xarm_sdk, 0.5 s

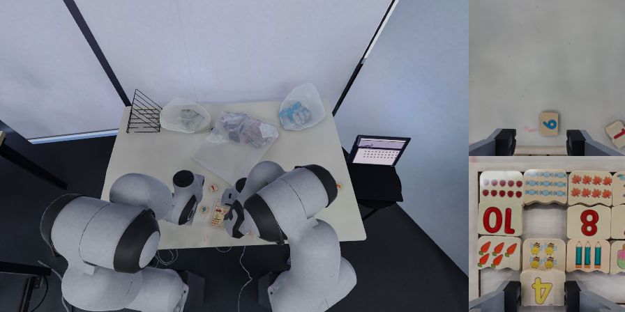R 330 -59 19, 0 0 -100, 17 99 0, 34. L 321 147 97, 0 0 -100, 98 -19 0, 41. Camera -12 -31 1158, 48 1 -88, 2 -100 -1
right.set_servo_cartesian([330.1, -59.3, 18.9, 180.0, 0.1, 170.1])
right.set_gripper_position(366)
left.set_servo_cartesian([320.5, 146.9, 96.5, -179.8, 0.2, 78.9])
left.set_gripper_position(446)

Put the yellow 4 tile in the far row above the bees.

right.set_servo_cartesian([331.4, -58.2, 15.3, 180.2, 0.0, 170.1])
right.set_gripper_position(320)
left.set_servo_cartesian([320.5, 146.8, 96.6, -179.8, 0.2, 78.7])
